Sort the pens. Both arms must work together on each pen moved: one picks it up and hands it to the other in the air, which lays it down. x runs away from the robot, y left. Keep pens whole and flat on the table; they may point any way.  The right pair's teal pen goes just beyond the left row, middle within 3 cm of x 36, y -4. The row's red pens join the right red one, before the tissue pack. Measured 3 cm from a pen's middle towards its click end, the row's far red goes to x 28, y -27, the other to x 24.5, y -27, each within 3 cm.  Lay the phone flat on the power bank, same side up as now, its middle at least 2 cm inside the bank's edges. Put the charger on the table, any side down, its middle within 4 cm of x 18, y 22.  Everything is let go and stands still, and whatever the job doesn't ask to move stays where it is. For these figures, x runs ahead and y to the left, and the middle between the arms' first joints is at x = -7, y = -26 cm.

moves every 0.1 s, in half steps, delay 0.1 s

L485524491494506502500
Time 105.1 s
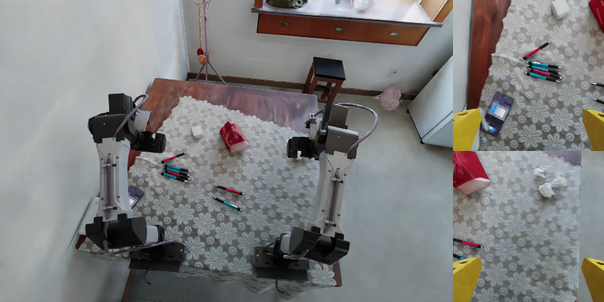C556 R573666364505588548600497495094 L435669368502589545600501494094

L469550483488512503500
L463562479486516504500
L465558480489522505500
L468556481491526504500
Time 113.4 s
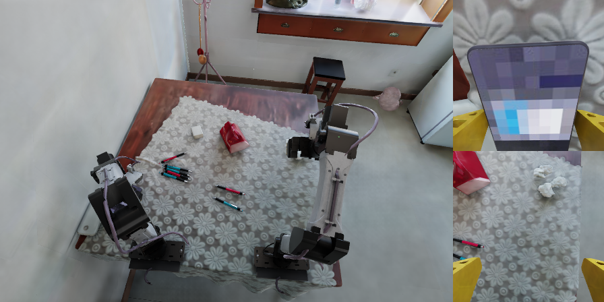C556 R573666364505588548600497495094 L401732345485599502593515467077

L430480467506478526490
L428482469508482525490
L427482470508486525490
L431480470508488525490
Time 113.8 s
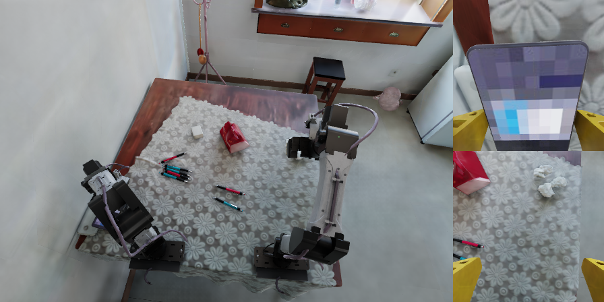C556 R573666364505588548600497495094 L390732338475597501595525482077

L443488478505492522490
L453496487505494517490
L457498492504496516490
L470496495502498510490
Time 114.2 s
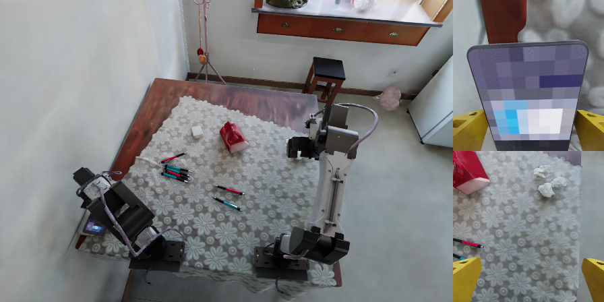C556 R573666364505588548600497495094 L382733334466594503593534488077

L480500498500500506490
L478502500500500506490
L479502502500500506490
L483498501
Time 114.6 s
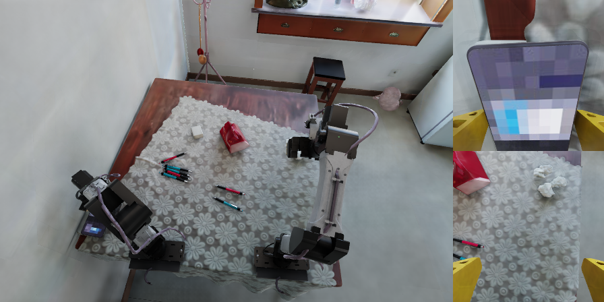C556 R573666364505588548600497495094 L380736333465594502593535489077

L482498503502500506490
L480498504502500506490
L480502504502500506490
L483500505
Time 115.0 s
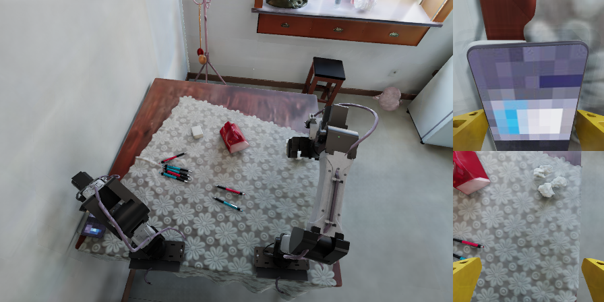C556 R573666364505588548600497495094 L379738333465594502593535489077

L484494504
L486494504
L486494504
L486494504
L486494504
L486494504
L486494504
L486494504
L483492505
L478490505
L478490505
L478490505
L478490505
L478490505
L478490505
L478490505
L478490505
L478490505
L478484505
L478478505
L478484505
L476490506502500506490
L478492505502500506490
L478492505
L478492505
L478492505
L478492505
L478492505
L478492505
L478492505
L478492505
L478492505502500506514
L478492505502500506507
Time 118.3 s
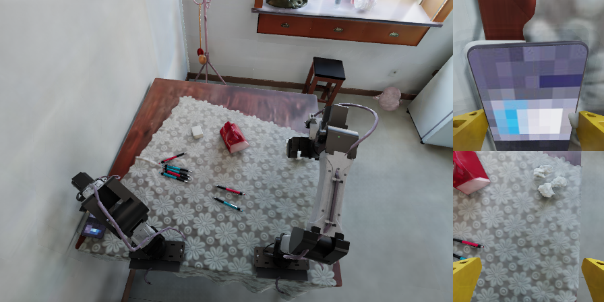C556 R573666364505588548600497495094 L379738333465594502593535489077

L478492505502500506506
L485488506
L485486506
L485486506
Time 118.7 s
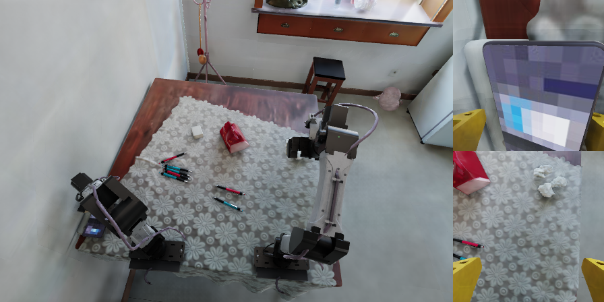C556 R573666364505588548600497495094 L378739333465594502593535488084

L485486506
L486486508
L486486508
L486486508
L486486508
L486486508
L486486508
L486488508
L488488507
L490488507
L490488507
L490488507
L490490507
L490490507
L489490505
L490490507
L490490507
L490490507
L492490506
L492490506
L491492504
L491492504
L492492506
L492492506
L492492506
L492492506
L491492504502500504491
L491492504501500502491
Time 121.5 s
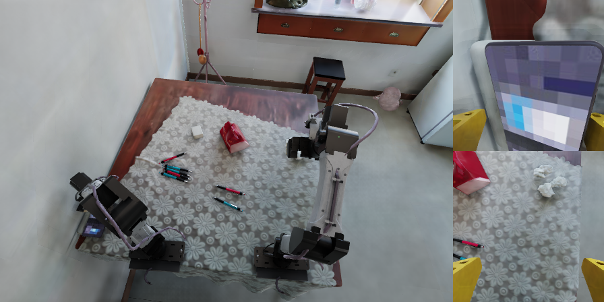C556 R573666364505588548600497495094 L377738333464593503593536489082

L491494504501500502487
L492494501500500500490
L494498500500500500487
L496500500500500500491
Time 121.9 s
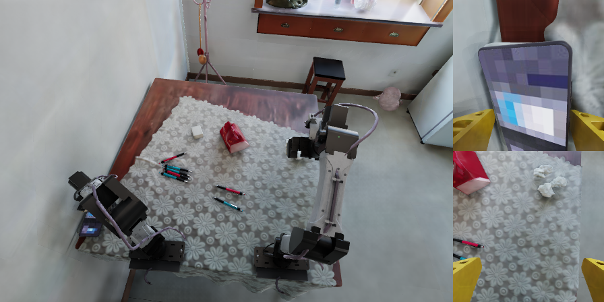C556 R573666364505588548600497495094 L375737334463593503592537489065

L497500499499500498487
L496500500499500498490
L494498500500500500495
L492496501
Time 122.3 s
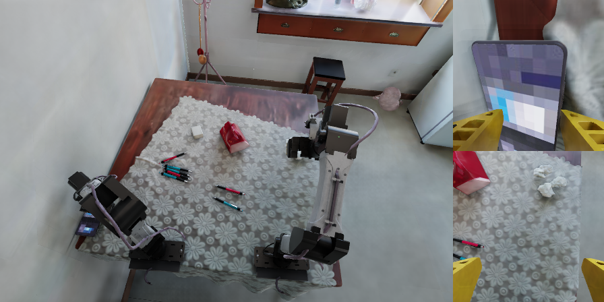C556 R573666364505588548600497495094 L376738334464593503593536489051

L492496501
L492496501
L492496501
L492496501
L492496501
L494496500
L494494500
L519456499
L542418495
L571396498
L590398508507498506500
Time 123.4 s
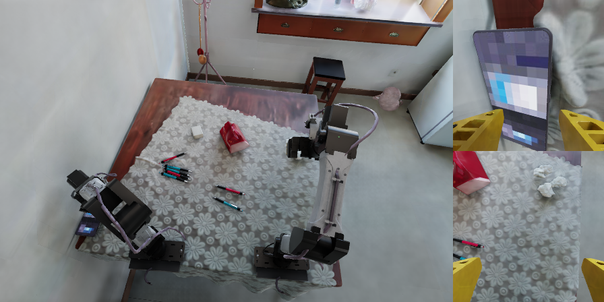C556 R573666364505588548600497495094 L380731332465594501593535488050

L590436527510494502532
L575464544513490499532
L570480553513486495516
L550490531510484493500
